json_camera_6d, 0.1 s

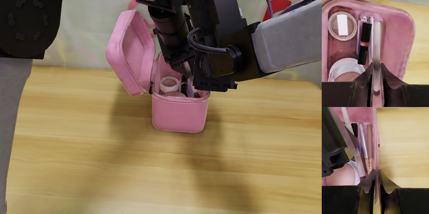R 102 -54 586, 8 -13 99, 99 8 -7, 5. L 63 -85 637, 26 30 92, 94 -32 -16, 9. Camera 458, 1 -74 -67
{"right": {"position": [0.102, -0.054, 0.586], "rotation": [0.073, -0.988, -0.134, 0.994, 0.083, -0.069], "gripper": 0.005}, "left": {"position": [0.063, -0.085, 0.637], "rotation": [-0.244, -0.898, 0.366, 0.935, -0.318, -0.157], "gripper": 0.009}}

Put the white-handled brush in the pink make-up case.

{"right": {"position": [0.102, -0.054, 0.586], "rotation": [0.074, -0.988, -0.133, 0.994, 0.084, -0.069], "gripper": 0.000}, "left": {"position": [0.065, -0.067, 0.656], "rotation": [-0.237, -0.895, 0.377, 0.942, -0.307, -0.136], "gripper": 0.000}}
